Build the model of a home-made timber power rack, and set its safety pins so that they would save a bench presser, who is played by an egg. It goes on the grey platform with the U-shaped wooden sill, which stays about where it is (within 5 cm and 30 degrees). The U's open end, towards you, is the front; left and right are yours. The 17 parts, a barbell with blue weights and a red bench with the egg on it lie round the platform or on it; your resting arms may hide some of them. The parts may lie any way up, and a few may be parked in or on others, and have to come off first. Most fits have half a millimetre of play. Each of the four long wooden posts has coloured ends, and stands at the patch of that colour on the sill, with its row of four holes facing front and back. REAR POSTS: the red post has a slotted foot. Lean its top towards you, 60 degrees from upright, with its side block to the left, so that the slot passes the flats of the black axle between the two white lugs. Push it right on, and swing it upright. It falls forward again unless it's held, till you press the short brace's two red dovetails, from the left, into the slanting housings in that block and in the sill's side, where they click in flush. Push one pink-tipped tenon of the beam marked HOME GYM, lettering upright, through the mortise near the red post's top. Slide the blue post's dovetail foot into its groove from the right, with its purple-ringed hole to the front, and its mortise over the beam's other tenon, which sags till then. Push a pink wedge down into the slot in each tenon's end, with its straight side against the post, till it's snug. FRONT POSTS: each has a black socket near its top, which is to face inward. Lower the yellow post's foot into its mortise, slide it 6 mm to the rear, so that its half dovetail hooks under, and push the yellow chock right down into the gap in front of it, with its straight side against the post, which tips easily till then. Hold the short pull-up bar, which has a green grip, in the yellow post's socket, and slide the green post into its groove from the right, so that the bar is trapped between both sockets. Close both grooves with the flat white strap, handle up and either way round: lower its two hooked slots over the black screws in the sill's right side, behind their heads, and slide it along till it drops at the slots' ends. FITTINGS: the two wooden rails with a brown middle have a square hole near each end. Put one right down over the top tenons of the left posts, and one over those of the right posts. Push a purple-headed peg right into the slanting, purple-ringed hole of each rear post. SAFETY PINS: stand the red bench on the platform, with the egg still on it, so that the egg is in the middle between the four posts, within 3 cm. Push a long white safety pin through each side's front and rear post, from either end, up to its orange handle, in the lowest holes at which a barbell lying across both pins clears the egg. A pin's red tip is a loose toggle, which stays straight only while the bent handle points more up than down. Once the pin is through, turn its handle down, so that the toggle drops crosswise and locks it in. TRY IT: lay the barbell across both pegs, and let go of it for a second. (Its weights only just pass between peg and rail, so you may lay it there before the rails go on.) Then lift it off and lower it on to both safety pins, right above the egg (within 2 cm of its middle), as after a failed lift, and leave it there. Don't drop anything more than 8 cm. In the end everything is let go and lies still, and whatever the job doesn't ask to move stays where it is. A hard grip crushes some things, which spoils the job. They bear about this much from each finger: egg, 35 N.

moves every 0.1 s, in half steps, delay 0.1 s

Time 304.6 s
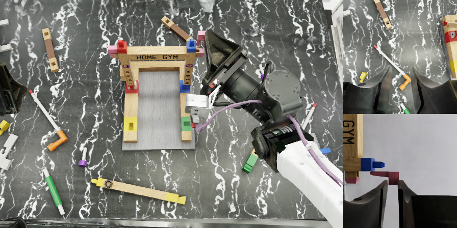C570 R518632341426503568499400503015 L421646321514557581599492489027

R504528496498494496490
R504526494
R504526494
R504530494
R504530494
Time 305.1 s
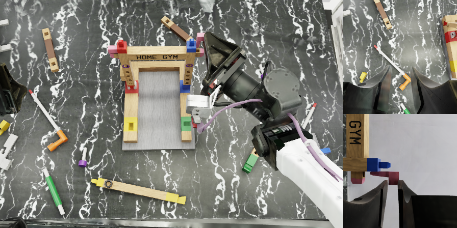C570 R518633341426503567499400504015 L421646321514557581599492489027

R504530492
R504532492
R506536492496496496490
R506536492496496496490
R506534492496496496490
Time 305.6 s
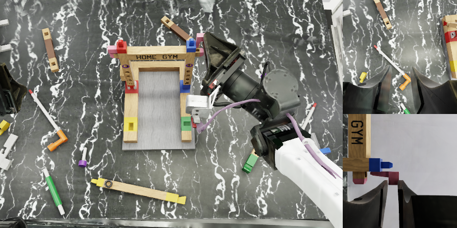C570 R518634342425504566499400504015 L421646321514557581599492489027

R503530490496498496490
R503528490
R503528490
R503528490
R504524492
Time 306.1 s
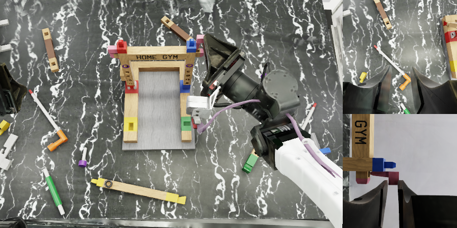C570 R518635341425504566499400504015 L421646321514557581599492489027

R504520494
R504520496
R502520498494498498490
R502520498492500498490
R502520500492500498490
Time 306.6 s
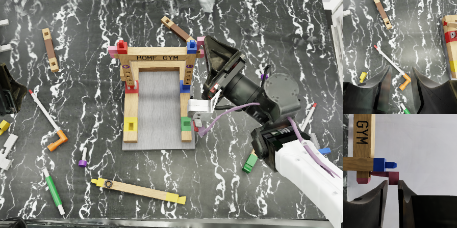C570 R519635340424503565498400502015 L421646321514557581599492489027

R502520500492500498490
R502520500492500498490
R502518500492500498490
R500518500492500498490
R500518500492502498490
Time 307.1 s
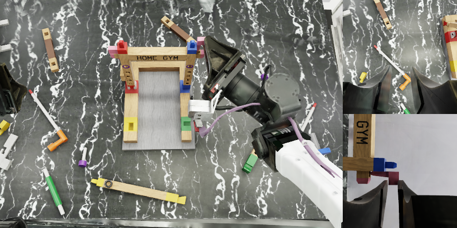C570 R519635340424503565498400502015 L421646321514557581599492489027

R500518500492502498490
R500518500492502498490
R500516500494502498490
R500514500
R500514500
R500514500
R500514502
R502514502
R502514502
R502514502
R502512502
R502512502
R502512502
R498502500496504500490
R496492498496506500490
R500492498496506500490
R500494496
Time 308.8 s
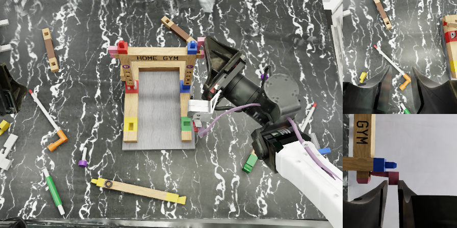C570 R519635340426504567498400503015 L421646321514557581599492489027

R500498496
R498482498506500504490
R498482496508500504490
R498482494506500504490
R498484494506498504490
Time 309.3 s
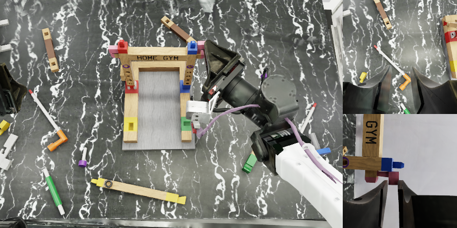C570 R519638340427507568496400507016 L421646321514557581599492489027

R498484492506498504490
R497486490504498504490
R497486490504498504490
R500486496504498504490
R500484500504498504490
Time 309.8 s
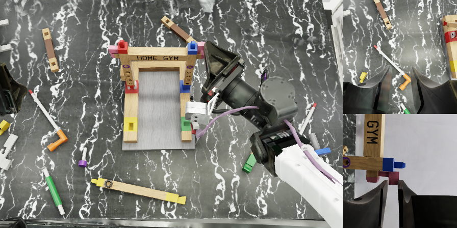C570 R519639339427508568496400507015 L421646321514557581599492489027

R498488500504496504490
R496494498504496504490
R496494498504496504490
R498494498504496504490
R498492500504496504490
R498492500
R498492500
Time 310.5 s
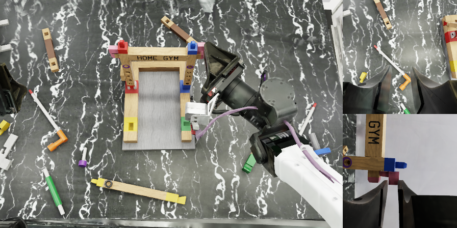C570 R519639339427507568496400507015 L421646321514557581599492489027

R498490500
R498490500
R498488500
R498490498
R498492498
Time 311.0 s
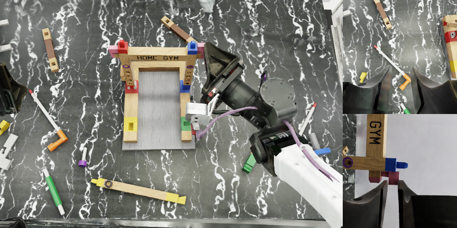C570 R519640339427507568497400507015 L421646321514557581599492489027

R498492498
R498492498
R498492498
R498492498
R498496500500500500514
R500500500500500500512
R500500500500500500511
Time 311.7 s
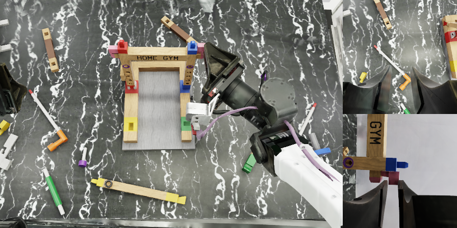C570 R519644339426511567497401513026 L421646321514557581599492489027

R498470504512500499500
R496432508526500503500
R497410510534500504500
R506406504536500504500
R516404495538500504500
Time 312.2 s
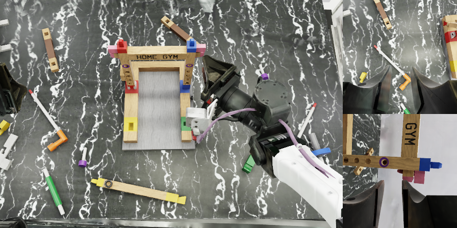C570 R520652338427520565495403524027 L421646321514557581599492489027

R523404487538500504500
R527404477536500504500
R523392479534504502500
R523384485532508500500
R518376503524518493500
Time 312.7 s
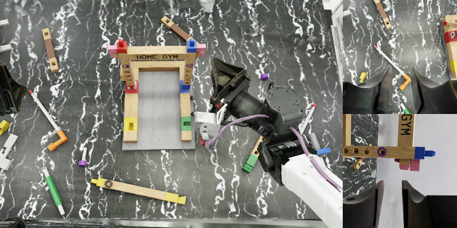C570 R525648334428518567496403522027 L421646321514557581599492489027

R517372521515528485500
R514374535507534476500
R510374536504536470500
R509396526500534464500
R511416519496532460500
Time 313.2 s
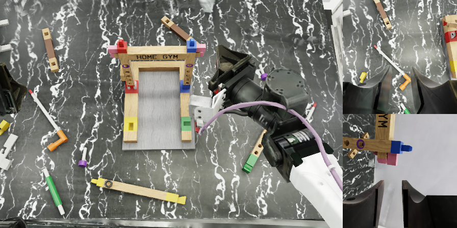C570 R525637336442535574487407534027 L421646321514557581599492489027

R509428516494526456500
R503438518492522454500
R493452518490516452500
R483458517490510452500
R489454517500506464500
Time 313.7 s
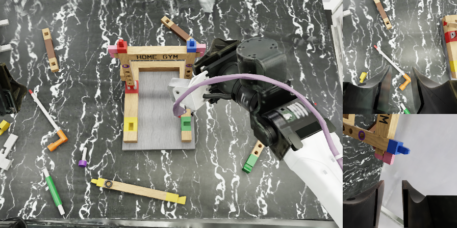C570 R523636338459559569470420551027 L421646321514557581599492489027

R491454516507504476500
R493452516513502483500
R485442523517500489500
R475434527522498493500
R473432529524498495500
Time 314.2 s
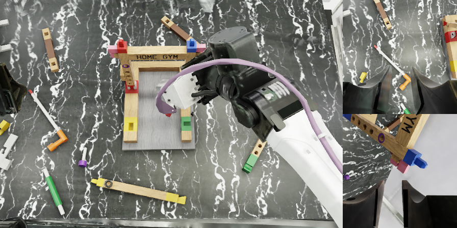C570 R522642336468572561461431561027 L421646321514557581599492489027

R474430531524498497500
R472430533524496497500
R476426533526496499500
R480424531528496501500
R481420529528496503500
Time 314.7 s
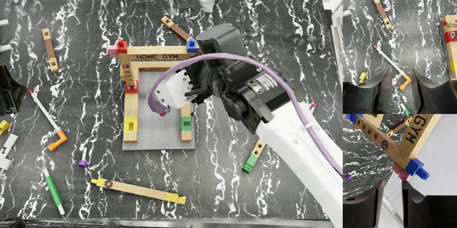C570 R520644337471576559458435563027 L421646321514557581599492489027

R481418529530498504500
R482418531530496504500
R482418531530496504500
R481424529528496505500
R485440525524498505500
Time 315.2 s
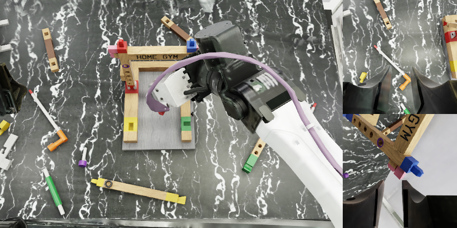C570 R519638339471572563457431558027 L421646321514557581599492489027

R491462518516498505500
R495478512510500503500
R498484506506500504500
R500490502
R502494500
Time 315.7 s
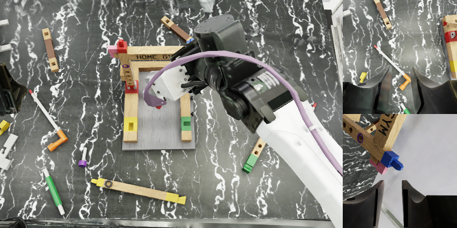C570 R518635341470568567457427554027 L421646321514557581599492489027

R502496498
R502498498
R502498496
R502498496
R502498496
R502498496
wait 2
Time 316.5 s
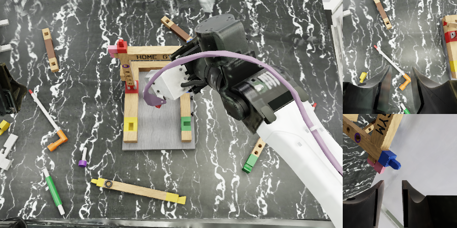C570 R518633341469567568458427553027 L421646321514557581599492489027

hold
R500506498
R500506500
R502506500498500498473
R502506500498500500473
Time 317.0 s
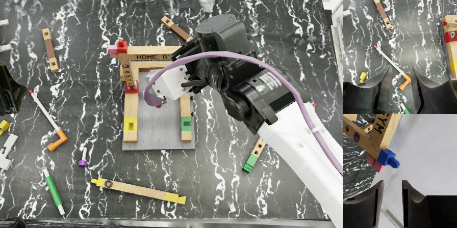C570 R518633341469567568458426553018 L421646321514557581599492489027

R500506500498500500483
R500506498
R500506498
R500506498
R498514504
R498524508500500500500
R499532512
R497542514
R497544514
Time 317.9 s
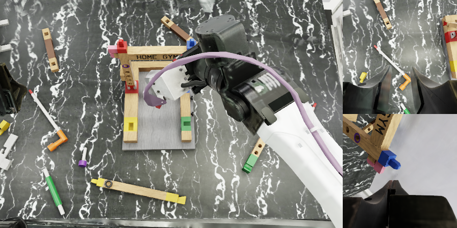C570 R518635341469567568458426553000 L421646321514557581599492489027

R499540514
R499540512
R499540512
R499536510
R500534508498500498500
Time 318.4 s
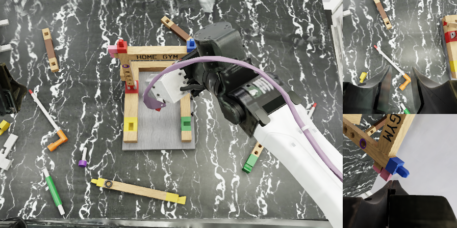C570 R517639341469567568458426553000 L421646321514557581599492489027

R500534506496500498500
R500538504494500496500
R502540502492500496500
R502538502492500496500
R502538502492500496500
R502538502492500496500
R502538502492500496500
R502538502492500496500
R500536502494500496500
R500528502
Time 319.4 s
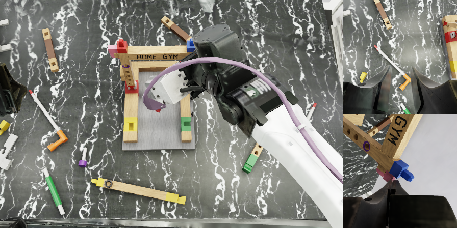C570 R517641342469567568458427553000 L421646321514557581599492489027

R500528498494500498500
R502528496492500496500
R502526494492500496500
R502526494492500496500
R502526494492500496500
R502526494492500496500
R502526494492500496500
R502526494492500496500
R502526494492500496500
R502512496494500498500 L519522489494500498522
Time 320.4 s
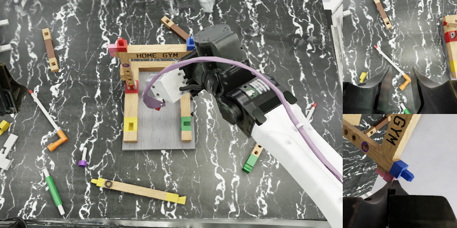C570 R517641342469566569459426552000 L421646321514557581599492489027

R500498498498500498500 L539544480488500497522
R500486498500500500500 L551560471482498495516
R504474498 L554574463480496495500
R508462498 L546574460480492497500
R510452497 L540572458480490499500
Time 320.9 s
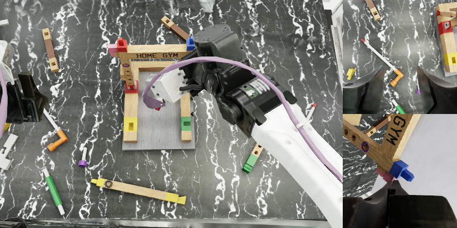C570 R517641342469566568458426553000 L431655316518564575598489487048

R522444499 L538568454482490501500
R534436498502504504500 L536568450482488501500
R542428498504504504500 L531568448482488503500
R554428495507512512500 L527568443482488505500
R558420495511518521500 L523570441484488507500
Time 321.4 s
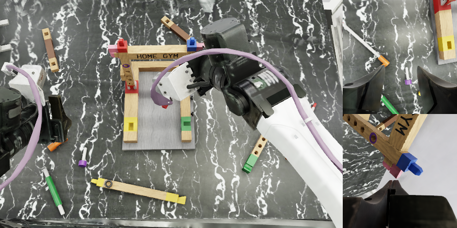C570 R524643341473573562458433561000 L440667307518572568598487488048

R558410497515522527500 L517570437484488509500
R562408491518526533500 L511572433485486511500
R561416485516528533500 L505570432487486513500
R555426483516528533500 L498570430489486515500
R553430483516530535500 L491580434491486518500
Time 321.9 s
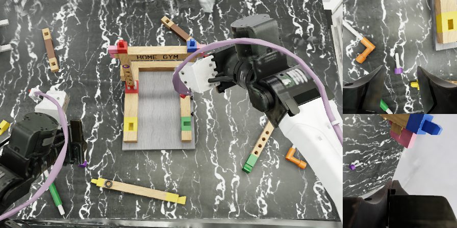C570 R537641340476573564476431569000 L447678295516577562599490488048

R555434481516532535500 L481586443493486520500
R547430486518528533500 L476580455495486518500
R553428485520532537500 L477554477499486514500
R557430483520536539500 L484524495502488508500
R563436477520540543500 L488508505504490506500
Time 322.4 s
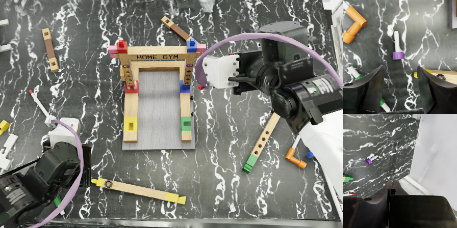C570 R549645336480573565501434575000 L446690287508580559600496491048

R565434479522542543500 L488506503502492506500
R559434477524542545500 L488508499502494506500
R557434479526542545500 L488508497500494506500
R553436477526542545500 L488508497500496506500
R551438477528542543500 L490508497500498506500
